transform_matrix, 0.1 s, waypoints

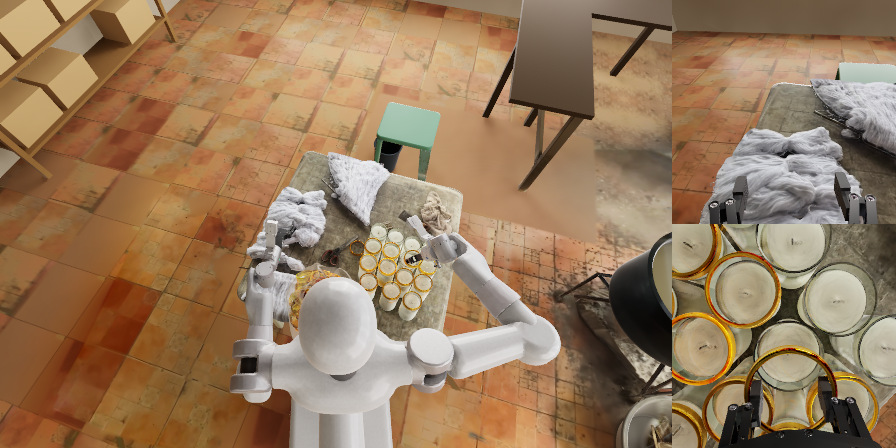R 417 -298 214, 29 15 -95, 43 -90 -1, 45. L 567 216 242, 96 -15 -24, -15 -99 2, 71. Camera -113 5 1454, 49 0 -87, -2 -100 -1
right matrix: 0.856 0.428 0.288 0.417 0.401 -0.904 0.150 -0.298 0.325 -0.013 -0.946 0.214; gripper: 0.045
left matrix: 0.243 -0.153 0.958 0.567 -0.021 -0.988 -0.152 0.216 0.970 0.017 -0.244 0.242; gripper: 0.071

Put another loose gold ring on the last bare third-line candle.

right matrix: 0.857 0.429 0.286 0.418 0.401 -0.903 0.154 -0.297 0.324 -0.018 -0.946 0.212; gripper: 0.055
